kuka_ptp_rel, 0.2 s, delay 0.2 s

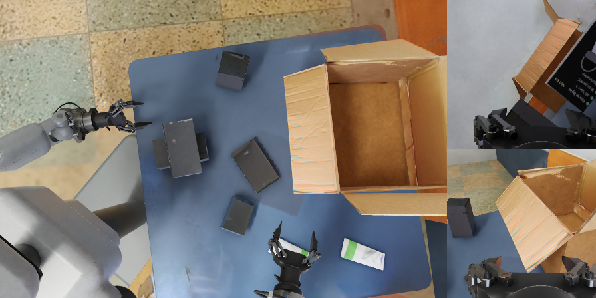R joints 41 -33 -68 117 65 -35 -34, 411 -453 346, 76 30 -58, 38 -93 1, 89. L joints 85 -58 -18 -96 41 -40 -14, 393 112 140, 71 -70 13, -34 -49 -80, 89. Camera 386 -208 1438, 6 4 -100, 63 -78 1

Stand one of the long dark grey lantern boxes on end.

L: PTP_REL {A1 -3.95, A2 2.75, A3 3.51, A4 2.86, A5 7.86, A6 -0.76, A7 -6.12}
